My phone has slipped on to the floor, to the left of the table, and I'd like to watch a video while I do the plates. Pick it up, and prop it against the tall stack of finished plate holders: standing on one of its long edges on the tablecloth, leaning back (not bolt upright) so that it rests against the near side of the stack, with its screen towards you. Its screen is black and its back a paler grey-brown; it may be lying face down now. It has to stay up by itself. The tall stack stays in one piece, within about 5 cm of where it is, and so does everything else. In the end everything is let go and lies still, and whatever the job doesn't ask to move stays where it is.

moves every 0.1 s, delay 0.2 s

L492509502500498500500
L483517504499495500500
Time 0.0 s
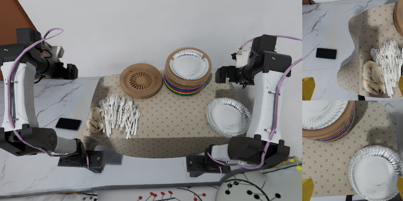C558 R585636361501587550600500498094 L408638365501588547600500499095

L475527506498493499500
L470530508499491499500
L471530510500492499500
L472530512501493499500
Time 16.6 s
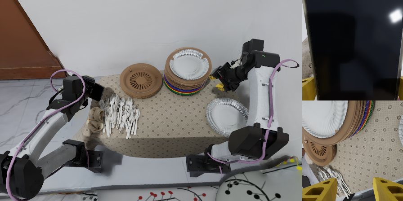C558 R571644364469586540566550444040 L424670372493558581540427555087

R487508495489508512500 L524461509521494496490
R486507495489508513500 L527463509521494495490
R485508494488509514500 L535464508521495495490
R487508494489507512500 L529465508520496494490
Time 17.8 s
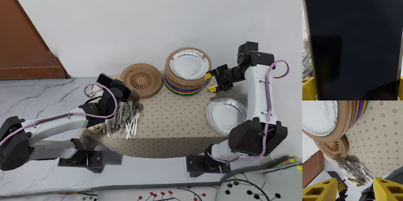C558 R565647364454582534535551422040 L458668371496537593549420534087

R488505494488507511500 L533460505518497487490
R487506495487508512500 L535460505518497487490
R486506494486509513500 L542462504518497488490
R488505494487507511500 L536463503515498488490
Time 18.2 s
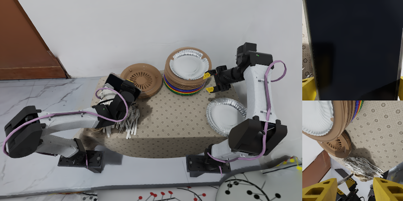C558 R563648364450580532524548416040 L470667370499530596549417526087

R488505495487507511500 L535462502515498488490
R487504495487508511500 L536462503515497488490
R486504494485508512500 L542465502516498489490
R488504494487507511500 L535468501513498489490
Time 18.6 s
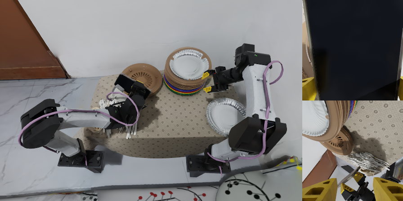C558 R561648364445578529513543411040 L482666370501522598548415519087

R489504494486507511500 L534467500513499489490
R488504493485508511500 L536465500513498488490
R487504492484508512500 L543466500514499489490
R489505492486507511500 L534470499512499490490
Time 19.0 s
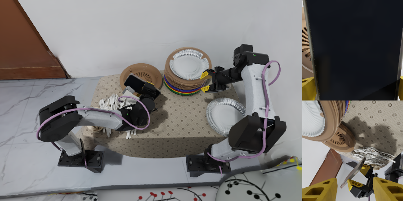C558 R559649364441576528503536407040 L494666370503515599549413512087

R488505492485507511500 L535470497512500490490
R488504492484508512500 L536468498512499489490
R487503493483509512500 L543468498512500489490
R486503493481510514500 L546470497512501490490
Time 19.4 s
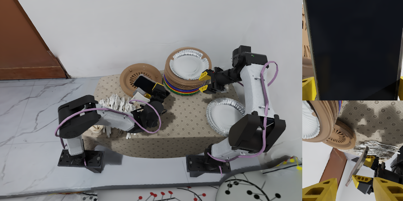C558 R557649363437574526494528404040 L506665369504507600549413504087

R485503493479510514500 L546471495512502490490
R488503493483508512500 L531471496510501490490
R489503492484507511500 L515471497507501490490
R489502492485506510500 L503470498505500490490
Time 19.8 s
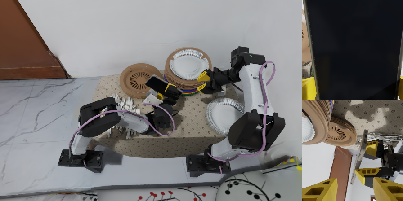C558 R554649363433570523483515403040 L521665369505499600548412497087

R485506494487505509500 L502470498505500490490
R481511495490503507500 L503471498504501490490
R478516497492501505500 L504472498504501490490
R479513500495501504500 L503476499503502491490
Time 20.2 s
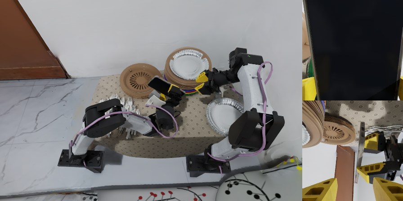C558 R552651363429568521477505403040 L523664368504497600547412495087

R485506500498502503500 L501482499503501494490
R488505500498502503500 L500487499502501496490
R489504499499502503500 L500489499501501497490
R488505498498501502500 L500492499
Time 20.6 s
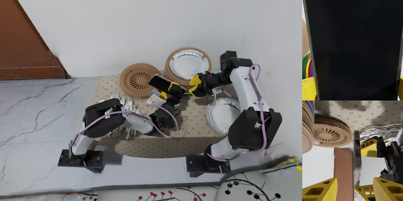C558 R547656364428567518477501403040 L523661368504494600542410493087

R489504497498501502500 L501494500
R491503498 L501498500
R492504497 L502502500
R491505497 L502504500
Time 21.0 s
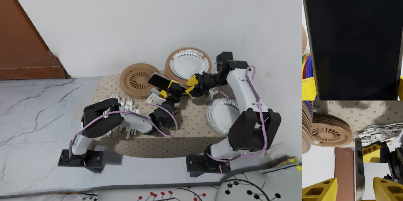C558 R544658364428566519476501403040 L523657368503493600539408492087

R491506496 L502504500
R493504496 L501503500
R496502496 L501503500
R498500496 L500502500
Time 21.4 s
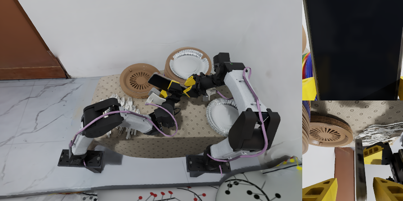C558 R542659365427566519476501403040 L523658368504493600539408492087

R499500495
R499501494
R499501494
R499501494
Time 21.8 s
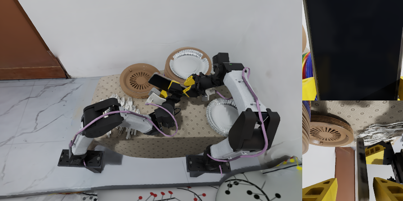C558 R541659366427565519475501403040 L523658368504494600540408492087

R499501495
R499501496
R500501497
R500501498
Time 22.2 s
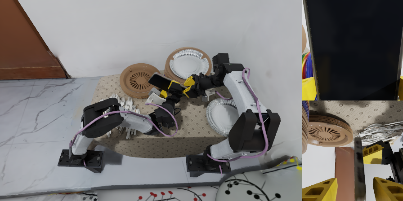C558 R541659365427565519475500403040 L523658368504494600540408492087

hold
hold
hold
hold
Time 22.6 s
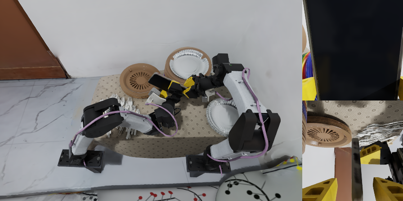C558 R541660364427566518475499403040 L523658368504494600540408492087

R500500500500500500460
R500500500500500500460
R500500500500500500482
R500500501500500500490
R500500501500500500490
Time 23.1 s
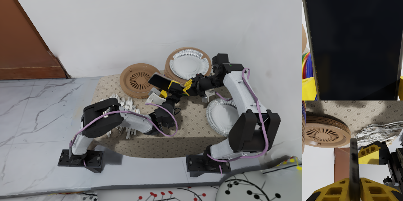C558 R541660364427566518476499403010 L523658368504494600540408492087

R500500501500500500489
L500501500500500501514
L500501500500500501509
L500501500500500501508
R499498502
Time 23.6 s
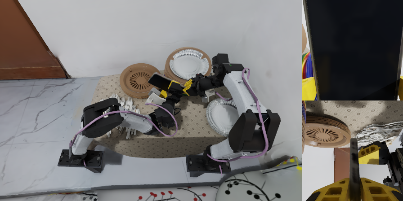C558 R541660364427566518475499403010 L523658368504494600539408492090

R499498502
R499498502
R499498502 L500502490
R499498501 L500503481
R499497501 L496502468
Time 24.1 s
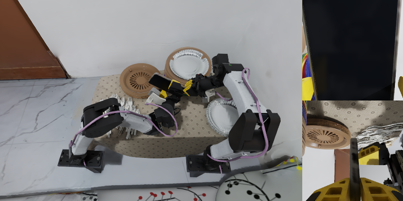C558 R541660364428567517475498403010 L523658368504493600540409492094

R498497501 L490500460
R498497501 L487499466
R503497500500499500490 L475494475500496498500
R508498499499499499490 L465491483500495499500
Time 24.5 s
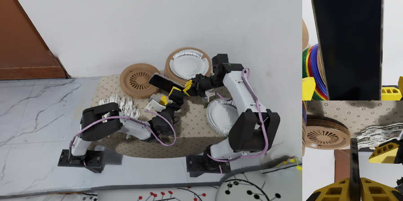C558 R541661364428567517475498403010 L523658358509493599541409490094

R512499497498498497490 L456489485499495499500
R511498497499498497490 L467489490499496498500
R517501496497497494490 L467489493499497498500
R525505495495496491490 L466492495
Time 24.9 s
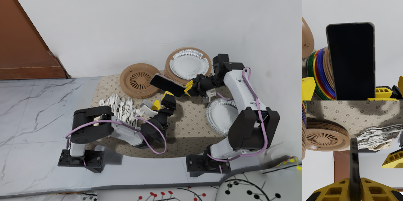C558 R543661363428568515476496403010 L513655351507492599540409490094

R531507495493496489490 L462494496499498502500
R537514495491496486490 L467493497499498501500
R539519495490494485490 L474495498499498502500
R542523496489494484490 L479500499498498504500
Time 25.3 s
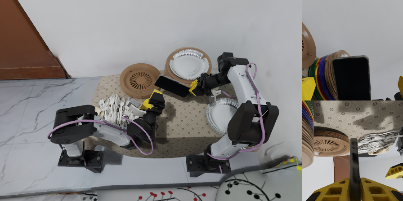C558 R550662364432572511477493403010 L502650349506492599537408490094

R530518494491494488490 L487505500498498505500
R528519496491494489490 L494507500498498505500
R525518498492494490490 L500510501498498504500
R527519502492495490490 L501511501498498505500
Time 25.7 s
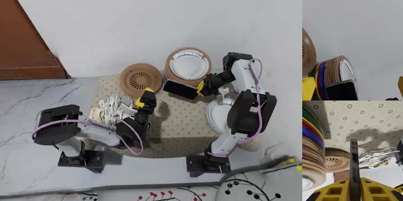C558 R560669366441580503478488403010 L495646348506492599536407490094

R526519501492496490490 L501511501498498504500
R519512496493497492490 L501511501499498504500
R515509494493497493490 L501509501499499503500
R513507494494497495490 L501508501499499503500
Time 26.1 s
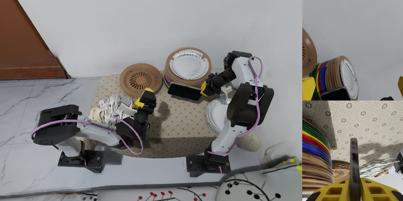C558 R567675370447584498480485403010 L495646348506492600537408491094

R513508495494498495490 L501505500
R512508495493498495490 L501503500
R511507494494498495490 L501502500
R510505495494498496490
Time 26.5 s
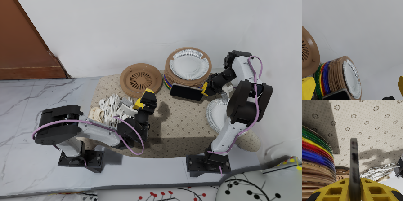C558 R570677371449586496481484403010 L495648349505493600539408492094

R510505494494498496490
R510505495494498496490
R508504492494498497490
R507502490495498497490
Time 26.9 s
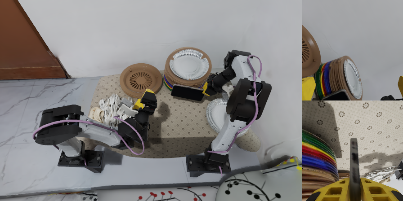C558 R572679373451587494481483403010 L495649349505493600540409492094

R506500489495499497490
R505500489495499498490
R505500489495499498490
R505500489495499498490
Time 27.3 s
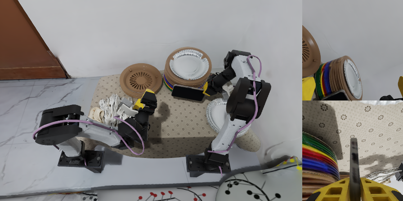C558 R572680373452587494482483403010 L495649349505493600540409492094

R504499490495499498490
R502499492496499499490
R500499495
R500500498
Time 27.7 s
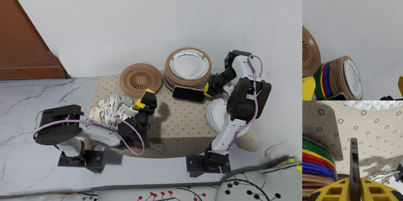C558 R573680372453588491482480404010 L495649349505493600540409492094

hold
hold
hold
hold
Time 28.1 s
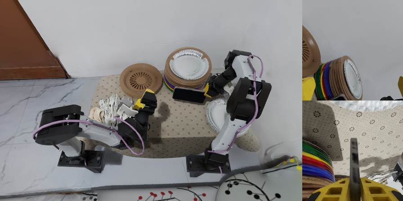C558 R573680371453588489482479404010 L495649349505493600540409492094

R500505502
R500509504
R501515506
R502520509
R502525510
R502528510
R502522507
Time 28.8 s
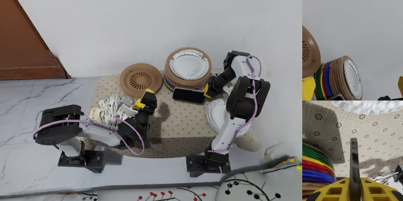C558 R574683372453588488482478404010 L495649349505493600540409492094

R502520507
R501518506
R501519505
R500516503
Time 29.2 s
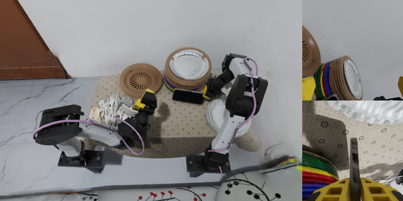C558 R574689374453588488482478404010 L495649349505493600540409492094

R500514502
R500513502
R500514501
R500513501
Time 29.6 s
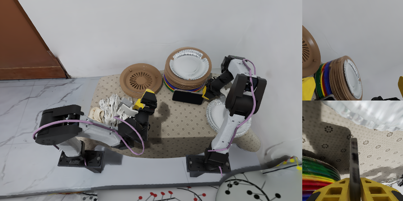C558 R575692375453588489482478404010 L495649349505493600540409492094

R500513500
R500513501
R500512500
R500510500
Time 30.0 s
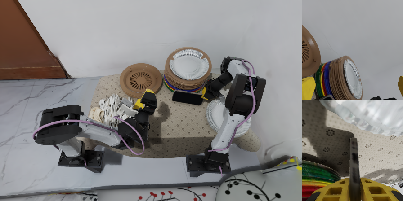C558 R575694375453588489482478404010 L495649349505493600540409492094

R499509499
R499509499
R499509499
R500509499
R499508500
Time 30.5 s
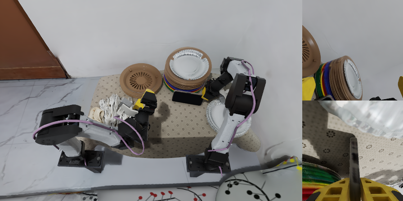C558 R575695376453588489482478404010 L495649349505493600540409492094

R499509499
R499509499
R500508500
R501508500
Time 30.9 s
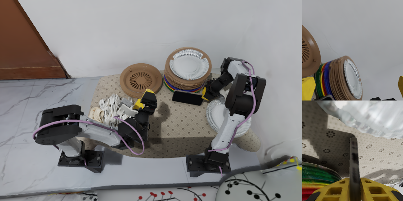C558 R575695375452587490482479404010 L495649349505493600540409492094

R500508500
R500509500
R501510500
R501510500
R500510500
R500510500
R501510500
R501510500
R500510500
R501510500
R501510500
R501507500
R500503500
R500503500500499498514
R500503500
R501504500
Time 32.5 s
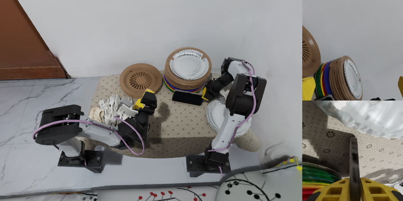C558 R575695375452587490481479404011 L495649349505493600540409492094

R500504500500499498488
R500503499500499498488
R500503499499499498493
R501502499
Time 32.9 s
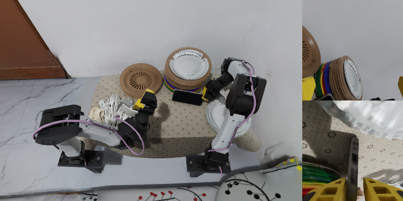C558 R575695376452587490481479404015 L495649349505493600540409492094

hold
hold
R501500500500500500505
R500500500500500500505
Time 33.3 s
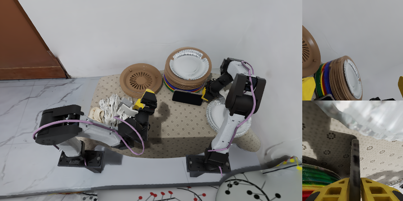C558 R575696375453588490482479404011 L495649349505493600540409492094

hold
hold
hold
hold
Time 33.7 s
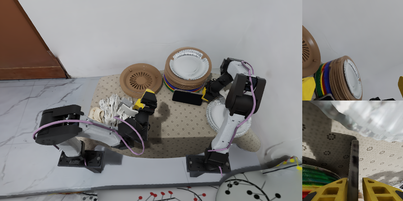C558 R575696375454588490482479404016 L495649349505493600540409492094

R500500500500500500507
R500500500500500500507
hold
hold
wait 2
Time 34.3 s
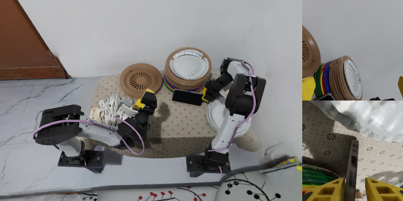C558 R575696375454588490482479404022 L495649349505493600540409492094

R504496500
R508492500
R515485501
R520478501
R527470497
R529465492
R526461484504500498500
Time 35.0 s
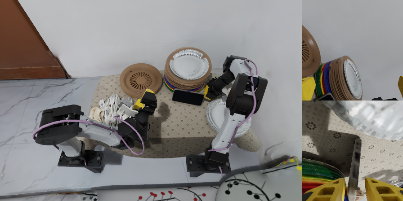C558 R579692377454588491482481404022 L495649349505493600540409492094

R521459478508499497500
R516458474512498495500
R514455475514498494500
R509468483510498495500
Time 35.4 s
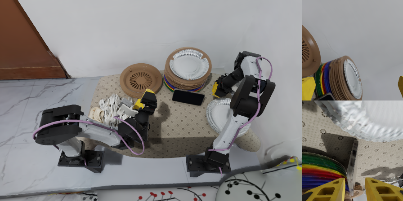C558 R587683374456589496480485403022 L495649349505493600540409492094

R505483489505499497500
R502495494
R501497495
R502496496
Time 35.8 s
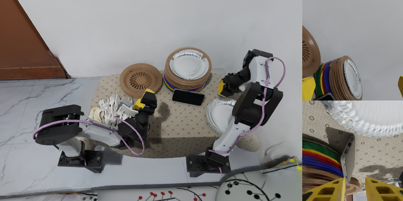C558 R589674370460592504481496402022 L495649349505493600540409492094

R502495497
R502495497
R501495498
R500496498
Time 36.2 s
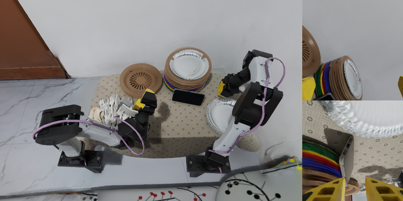C558 R589674370460592503481495402022 L495649349505493600540409492094

R500497499
hold
hold
hold
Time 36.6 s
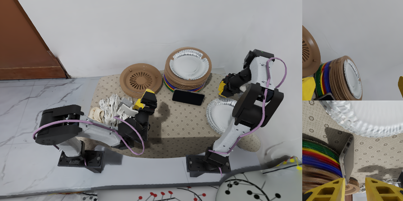C558 R590673369461592505481497402022 L495649349505493600540409492094

hold
hold
hold
hold
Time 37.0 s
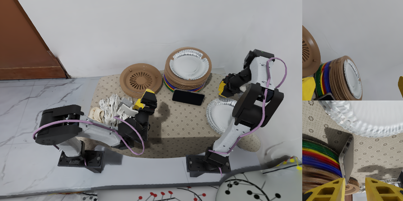C558 R590673369460592504481497402022 L495649349505493600540409492094

hold
hold
hold
hold
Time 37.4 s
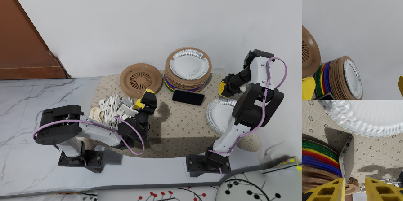C558 R590673369460592504481497402022 L495649349505493600540409492094

hold
hold
hold
hold
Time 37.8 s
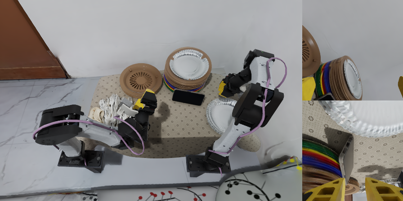C558 R590673369460592504481497402022 L495649349505493600540409492094

done
